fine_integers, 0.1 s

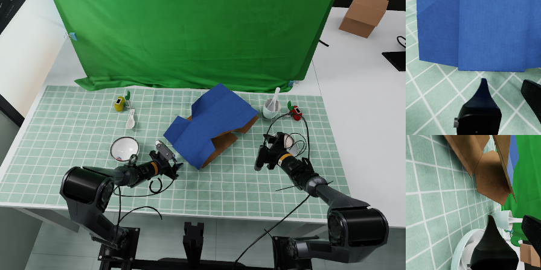R 363 -203 122, 81 31 -50, 55 -10 83, 41. L 303 139 33, 58 -51 -64, -68 -74 -3, 51. Camera -121 29 938, 52 1 -85, 6 -100 3
36288,-20263,12232,16303,17558,12442,4141,30343,13881,3339,24238,-9604,11583,5123

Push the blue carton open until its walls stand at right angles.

41661,-17175,12506,11250,19093,12968,3964,30867,13255,3399,23862,-9579,11624,5002
